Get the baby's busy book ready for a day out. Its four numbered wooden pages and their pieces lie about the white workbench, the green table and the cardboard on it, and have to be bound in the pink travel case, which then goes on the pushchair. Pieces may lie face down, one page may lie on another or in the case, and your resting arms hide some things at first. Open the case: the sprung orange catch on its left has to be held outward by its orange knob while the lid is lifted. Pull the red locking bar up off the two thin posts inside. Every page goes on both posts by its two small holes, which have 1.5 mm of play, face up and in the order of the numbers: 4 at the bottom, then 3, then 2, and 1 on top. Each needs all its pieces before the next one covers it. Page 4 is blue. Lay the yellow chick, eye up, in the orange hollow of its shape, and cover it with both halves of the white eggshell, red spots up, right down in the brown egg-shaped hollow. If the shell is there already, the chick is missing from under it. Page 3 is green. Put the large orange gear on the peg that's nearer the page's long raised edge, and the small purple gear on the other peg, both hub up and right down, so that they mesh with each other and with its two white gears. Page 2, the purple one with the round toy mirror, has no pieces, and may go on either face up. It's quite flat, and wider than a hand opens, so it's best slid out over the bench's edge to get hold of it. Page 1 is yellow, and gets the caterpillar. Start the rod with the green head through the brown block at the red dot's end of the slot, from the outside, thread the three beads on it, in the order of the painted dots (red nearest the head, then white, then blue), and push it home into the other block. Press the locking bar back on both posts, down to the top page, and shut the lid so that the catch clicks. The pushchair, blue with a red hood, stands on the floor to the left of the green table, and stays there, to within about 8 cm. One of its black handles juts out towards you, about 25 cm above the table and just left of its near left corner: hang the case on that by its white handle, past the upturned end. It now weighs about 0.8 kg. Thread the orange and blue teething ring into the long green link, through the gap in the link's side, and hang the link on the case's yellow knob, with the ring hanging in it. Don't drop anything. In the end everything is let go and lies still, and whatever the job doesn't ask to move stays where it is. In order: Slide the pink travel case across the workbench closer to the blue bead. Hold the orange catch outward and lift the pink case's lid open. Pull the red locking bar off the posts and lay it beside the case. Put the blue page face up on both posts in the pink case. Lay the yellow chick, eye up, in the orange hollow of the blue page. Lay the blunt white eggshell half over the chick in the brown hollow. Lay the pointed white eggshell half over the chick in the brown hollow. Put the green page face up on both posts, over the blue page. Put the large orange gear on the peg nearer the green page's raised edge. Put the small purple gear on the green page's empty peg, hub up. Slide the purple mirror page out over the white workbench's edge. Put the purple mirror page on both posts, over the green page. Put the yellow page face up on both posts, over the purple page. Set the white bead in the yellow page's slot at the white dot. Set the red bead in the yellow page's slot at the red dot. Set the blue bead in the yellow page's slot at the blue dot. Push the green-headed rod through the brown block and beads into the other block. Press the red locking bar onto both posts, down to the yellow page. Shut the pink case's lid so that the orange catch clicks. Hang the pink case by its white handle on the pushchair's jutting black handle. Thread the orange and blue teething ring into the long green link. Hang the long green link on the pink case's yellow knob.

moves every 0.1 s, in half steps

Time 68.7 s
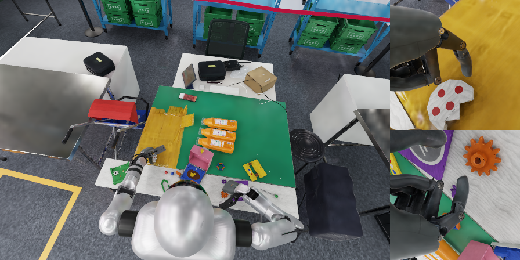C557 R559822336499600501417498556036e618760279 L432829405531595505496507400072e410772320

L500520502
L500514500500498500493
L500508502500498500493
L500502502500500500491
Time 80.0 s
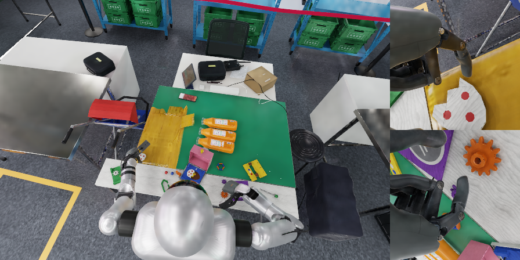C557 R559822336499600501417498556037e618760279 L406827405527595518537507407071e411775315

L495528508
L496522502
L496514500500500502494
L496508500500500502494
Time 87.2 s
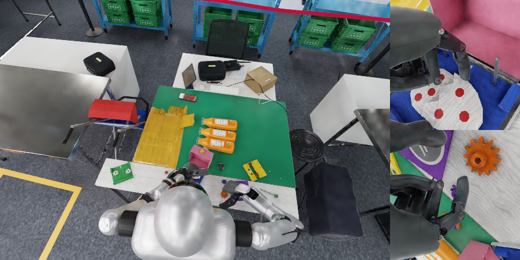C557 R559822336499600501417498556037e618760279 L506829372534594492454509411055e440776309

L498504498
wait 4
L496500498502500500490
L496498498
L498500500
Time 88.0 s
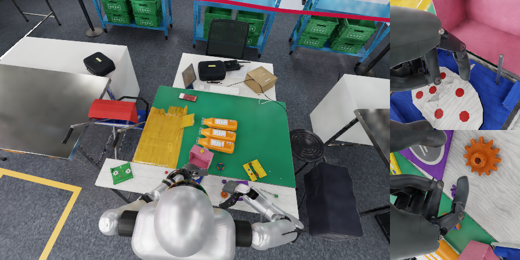C557 R559822336499600501417498556037e618760279 L505829371534594492454509411055e439776308

L500502500
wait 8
L502498500
L502496500
L502498502
L502500502
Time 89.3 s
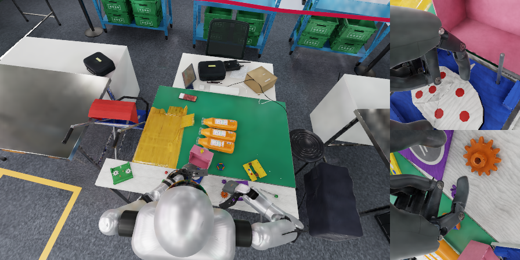C557 R559822336499600501417498556037e618760279 L505830371533594493454509412055e439776308

hold
hold
hold
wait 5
L500500500500500500514
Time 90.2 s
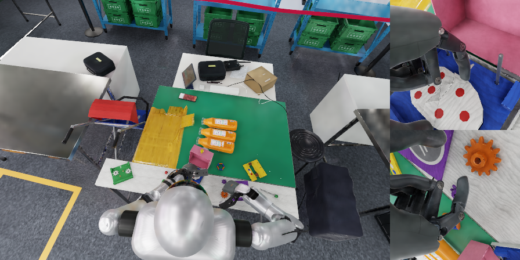C557 R559822336499600501417498556037e618760279 L506830371533594493454509412055e439776308

L500498500500500500511
L500498500500500500509
hold
L500476498
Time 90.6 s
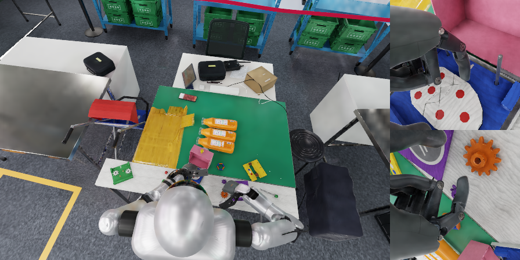C557 R559822336499600501417498556037e618760279 L506828371533594493454509412059e439776308

L500454498
L496470502e482504503
L494496500e486502507
L494502502
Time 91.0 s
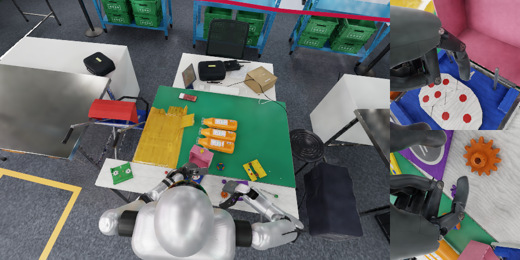C557 R559822336499600501417498556037e618760279 L506824371534594493454509412059e437777308

hold
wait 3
L476480498502494500500
L456458495504490500500
L411472488504484502492
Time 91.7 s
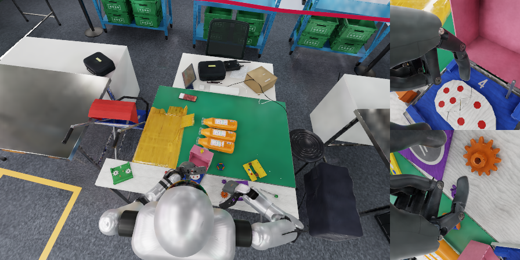C557 R559822336499600501417498556037e618760279 L499818371534594497459512410059e432779304

L379490485506476502492
L362502480506474502491
L364502478504474502494e445520412
L362500482504474504491e459512409
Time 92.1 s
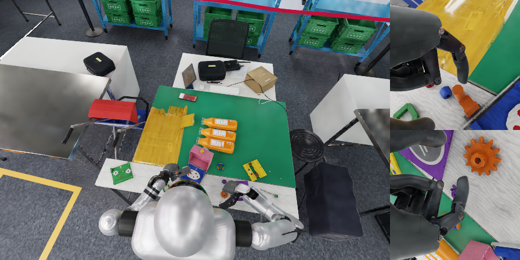C557 R559822336499600501417498556037e618760279 L476816369532594507473516405048e419784292

L368500478504472502494
L366502480506474502494
L366504480506474502495
L364508480506474504495e475492428
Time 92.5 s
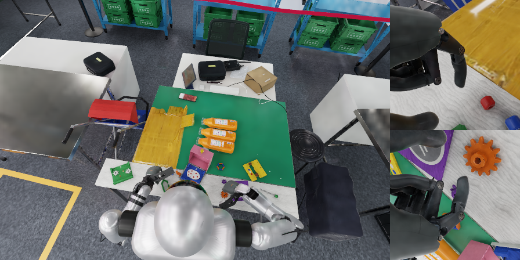C557 R559822336499600501417498556037e618760279 L445815365529594519494522403035e407783276

L366510480506474504500e487490429
L370514477506472500500
L368516480506474502500
L364520480504474504500
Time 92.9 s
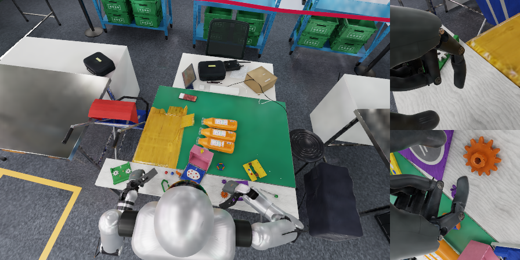C557 R559822336499600501417498556037e618760279 L418817362524592530512527405033e403781265

L364524480504474504500e482486467
L366524478506474504500e484488473
L368522478506474502500
L366522480504474502500
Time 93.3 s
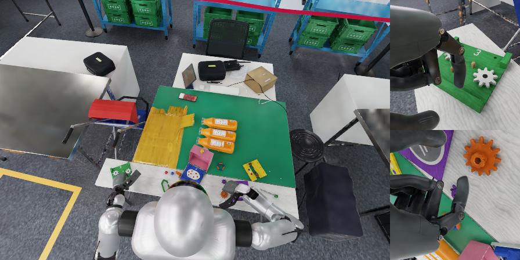C557 R559822336499600501417498556037e618760279 L395820359518591537527532409033e399779260

L364520482506474502500
L421512488502484502500
L475506492
hold
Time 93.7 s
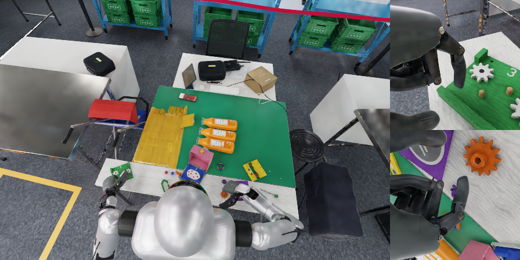C557 R559822336499600501417498556037e618760279 L378823357512590541537534414033e396778260

hold
hold
L495522512500502500493
L490542525500502500493
L492530523
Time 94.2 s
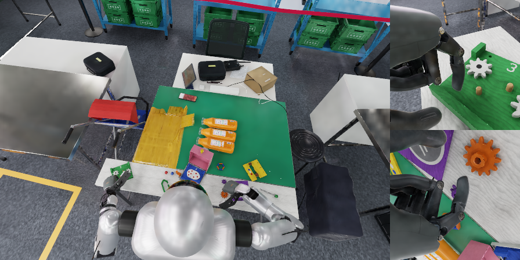C557 R559822336499600501417498556037e618760279 L377828359513590541536534413026e396779264

L497520512
L498524504
L500520502500500500490
L502512502500500500490
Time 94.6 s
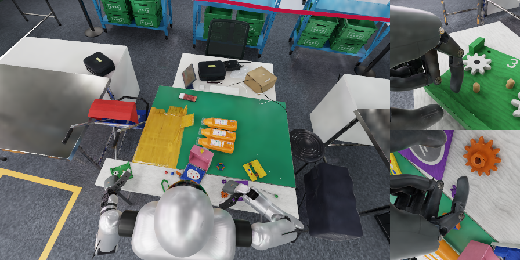C557 R559822336499600501417498556037e618760279 L376831360512590541536534413017e396779266

L502510502500500500491
L502512500500500498494
L502510500500500498491
L502510498500500500493
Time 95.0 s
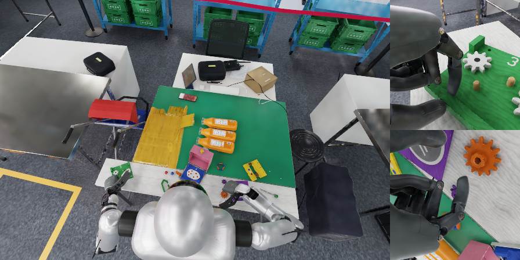C557 R559822336499600501417498556037e618760279 L376832361513590542536536414009e396780267

L502510496498500500493
L504510496498500498493
L504510496
L504510496
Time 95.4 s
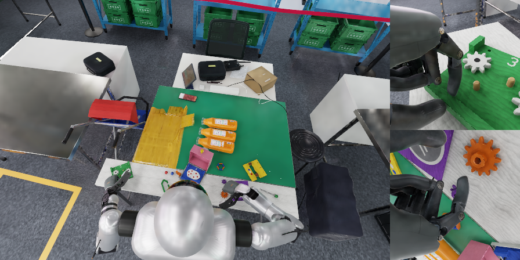C557 R559822336499600501417498556037e618760279 L376832361512590543536536414009e396780267

L504502496
L504494494
L502480494
L498466498
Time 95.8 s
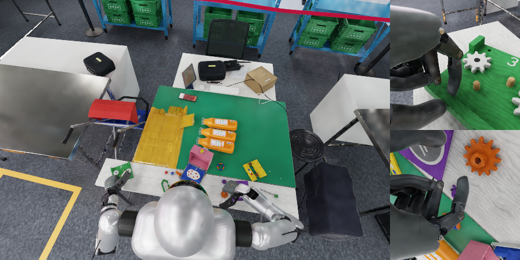C557 R559822336499600501417498556037e618760279 L377831360514590541536534413009e396779266

L496474500
L496490500
hold
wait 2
L552486498500512500493
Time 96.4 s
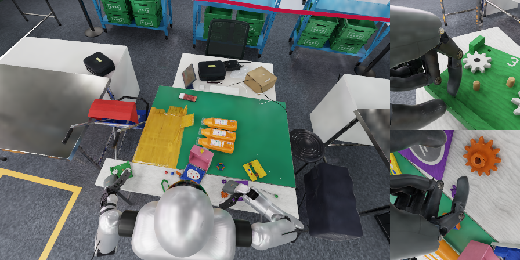C557 R559822336499600501417498556037e618760279 L378827360513590541535535413009e396779264

L606474494500524500493
L638474492500530500494
L634474490498530500494
L634472490500530498494
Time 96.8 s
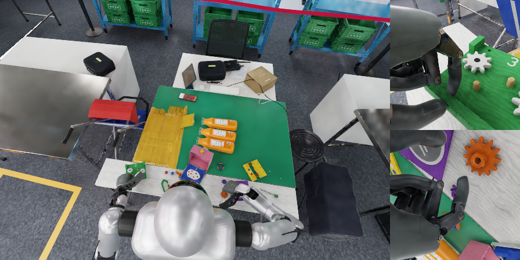C557 R559822336499600501417498556037e618760279 L404821359521590537516534407009e399779260

L634472492500530498494
L636476492500530498494
L636476494502530498494
L638480496502530498494
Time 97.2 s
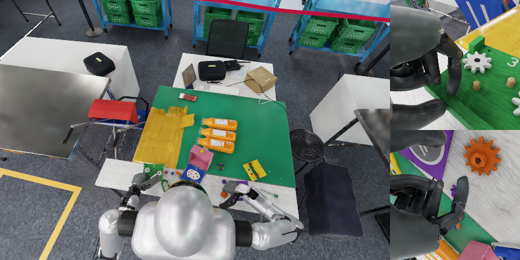C557 R559822336499600501417498556037e618760279 L431816357528591531495534406009e404780261

L638484496500530498494
L638488498500530498494
L638488498502530498494
L638494496502530498494
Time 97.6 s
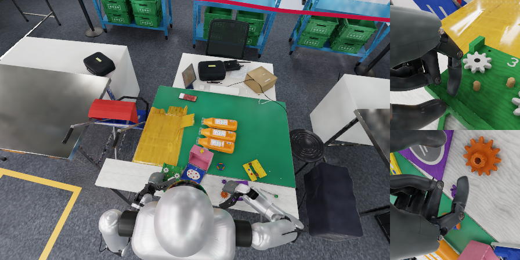C557 R559822336499600501417498556037e618760279 L459815356534591524475534409009e412783267

L638496496500530498494
L640494496500532498494
L640492498502532498494
L584494500502518498494
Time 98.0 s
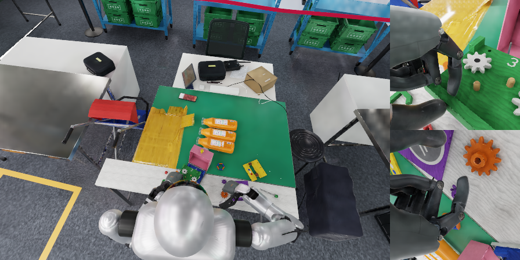C557 R559822336499600501417498556037e618760279 L484815355539591516457534416009e421785276

L528494502
L504498502
L504498502
L504498502e494500506
hold
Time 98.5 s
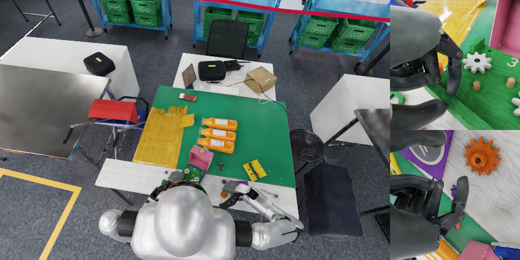C557 R559822336499600501417498556037e618760279 L487814355540590516456534417009e422785278

hold
hold
hold
L509496517502500498494
L516494531
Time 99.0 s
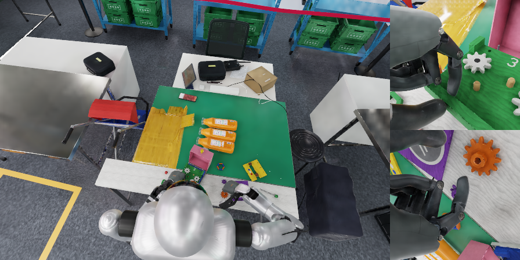C557 R559822336499600501417498556037e618760279 L487814357540590517456535417009e423785279

L516490527504500496494
L514494523
L512502521
L509498519
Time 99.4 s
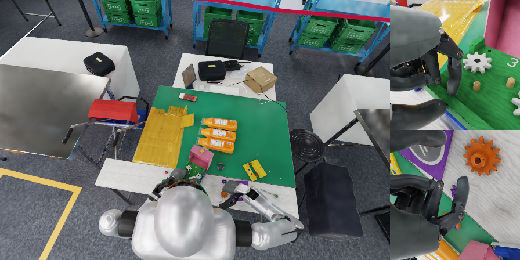C557 R559822336499600501417498556037e618760279 L490814361541589518456536418009e425785283

L507502512e493500521
L504506506e489500517
L498512502
L498512500
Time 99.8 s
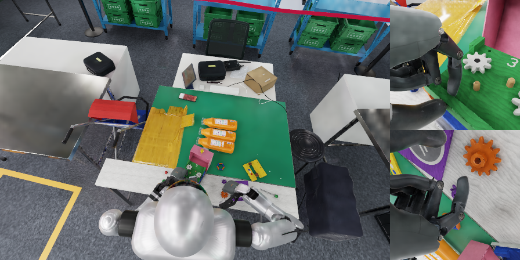C557 R559822336499600501417498556037e618760279 L491815362542589518457537418009e424785286

L500510500
L500510500
L500510500
L500508500
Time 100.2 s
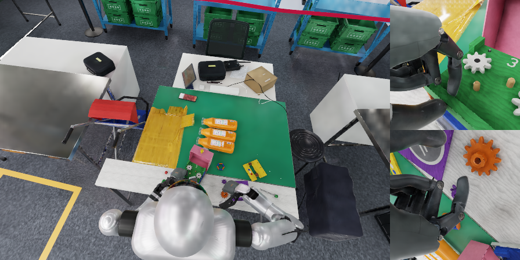C557 R559822336499600501417498556037e618760279 L491817362542589518457537418009e424785286

Le491500509
Le491500509
hold
hold
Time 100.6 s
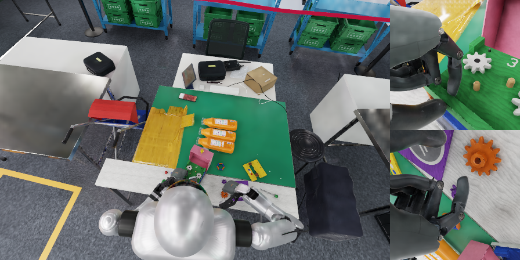C557 R559822336499600501417498556037e618760279 L491818362542589518457537418009e423784287

hold
L500516500
L500532500
L502538500
L502538500
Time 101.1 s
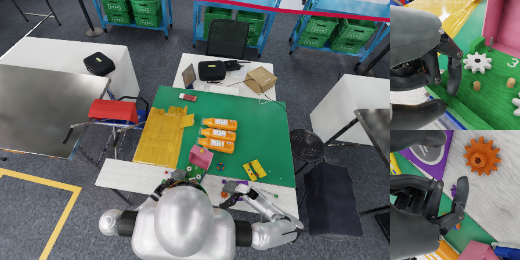C557 R559822336499600501417498556037e618760279 L490824363541589518457537418009e423784288

L502526500
L504516500
L504506500
hold
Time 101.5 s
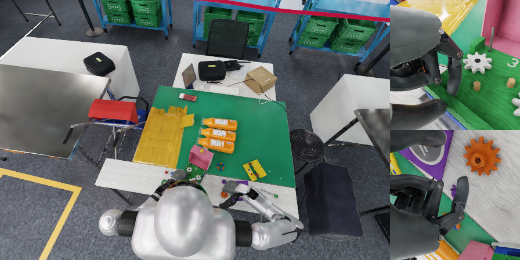C557 R559822336499600501417498556037e618760279 L490827363541589518457537418009e424784288

L502496498500500500515
L502494498500500500515
L504490498500500500510e490500507
L502492498e488500507
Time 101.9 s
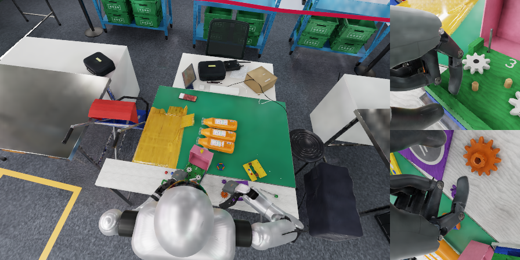C557 R559822336499600501417498556037e618760279 L491826362541589518457537417017e423784288

L498494502
hold
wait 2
R494510502
R488520507
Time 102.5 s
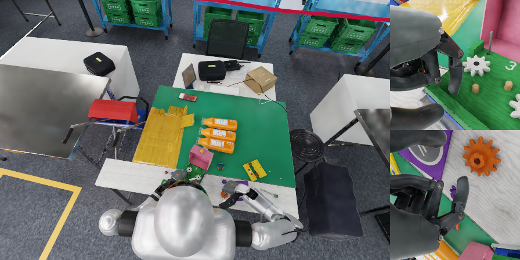C557 R559824337499600501417499556037e617761279 L491825362541589518457537418017e423784289

R485524509
R488516507
R490516505500500502495
R490520507502500502495
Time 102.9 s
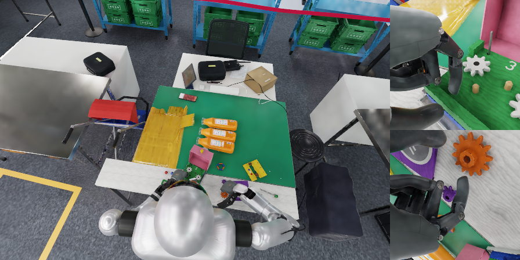C557 R557827338498600501418498557037e615763280 L491825362541589518457537418017e423784289

R490520505
R492512501
R496512500
R498516500
